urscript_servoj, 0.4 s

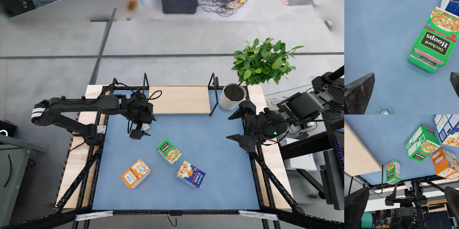R joints 25 69 93 -82 22 -145, -46 -213 342, 12 61 -78, -96 26 5, 80. L joints 11 78 59 -39 17 21, 16 118 179, -19 -58 -79, -96 27 3, 79. Camera -252 15 920, 41 0 -91, 0 -100 0
servoj([0.4417, 1.2033, 1.6226, -1.4350, 0.3854, -2.5222]) # right
rq_move(1) # right
servoj([0.1895, 1.3598, 1.0354, -0.6756, 0.2906, 0.3675]) # left
rq_move(3) # left

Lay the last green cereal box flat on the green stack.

rq_move(0) # right
servoj([0.3527, 1.1034, 0.7414, -0.6273, 0.0051, 0.0188]) # left
rq_move(0) # left
